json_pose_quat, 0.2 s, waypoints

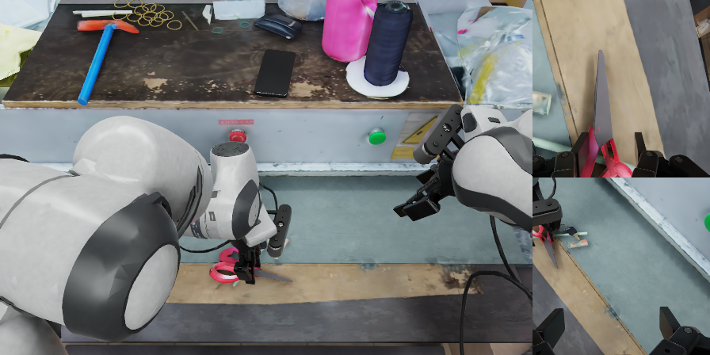R 430 -260 292, 28 36 -89, 78 -62 0, 88. L 391 39 34, -26 -10 -96, -94 24 23, 47. Camera -2 7 933, 59 0 -80, 0 -100 0
{"right": {"position": [0.430, -0.260, 0.292], "rotation": [0.103, -0.875, -0.423, -0.210], "gripper": 0.088}, "left": {"position": [0.391, 0.039, 0.034], "rotation": [0.134, 0.615, -0.776, -0.044], "gripper": 0.047}}

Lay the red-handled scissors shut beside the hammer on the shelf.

{"left": {"position": [0.397, 0.033, 0.023], "rotation": [0.134, 0.618, -0.774, -0.037], "gripper": 0.046}}
